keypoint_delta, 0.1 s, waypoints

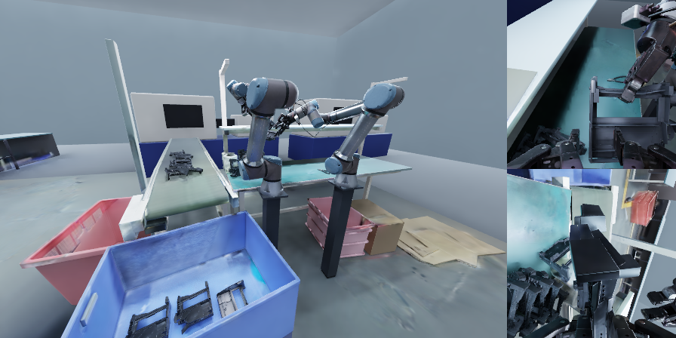R 173 62 1275, -87 48 14, -50 -82 -28, 17. L 45 14 1280, 61 72 33, 47 0 -88, 43. Camera 473, 0 30 95, 100 0 0

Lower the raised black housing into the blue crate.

R500499500492488497509517506 L506498509503500495499500503
